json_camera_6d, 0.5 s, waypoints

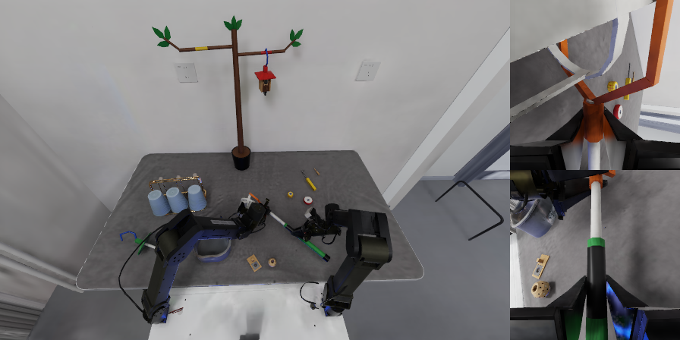R 173 275 880, -82 28 51, 49 -14 86, 20. L 55 184 937, 44 -16 89, 44 -82 -36, 19. Camera 880, 1 -68 -73
{"right": {"position": [0.173, 0.275, 0.880], "rotation": [-0.316, -0.948, 0.022, 0.485, -0.142, 0.863], "gripper": 0.020}, "left": {"position": [0.055, 0.184, 0.937], "rotation": [-0.786, -0.547, 0.289, 0.439, -0.822, -0.362], "gripper": 0.019}}

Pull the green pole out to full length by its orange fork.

{"right": {"position": [0.173, 0.277, 0.875], "rotation": [-0.305, -0.951, 0.042, 0.480, -0.116, 0.870], "gripper": 0.000}, "left": {"position": [0.024, 0.162, 0.949], "rotation": [-0.822, -0.529, 0.211, 0.441, -0.826, -0.352], "gripper": 0.000}}
